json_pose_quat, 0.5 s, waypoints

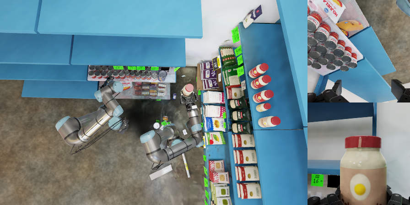R 425 -185 419, 85 52 -1, 52 -85 0, 70. L 276 480 333, 15 63 -76, -97 23 0, 87. Camera -18 -3 1656, 21 2 -98, 33 -94 5
{"right": {"position": [0.425, -0.185, 0.419], "rotation": [0.191, -0.684, -0.191, -0.678], "gripper": 0.070}, "left": {"position": [0.276, 0.480, 0.333], "rotation": [0.269, -0.584, 0.735, 0.215], "gripper": 0.087}}

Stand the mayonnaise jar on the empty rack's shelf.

{"right": {"position": [0.370, -0.085, 0.396], "rotation": [0.263, -0.658, -0.265, -0.654], "gripper": 0.029}}
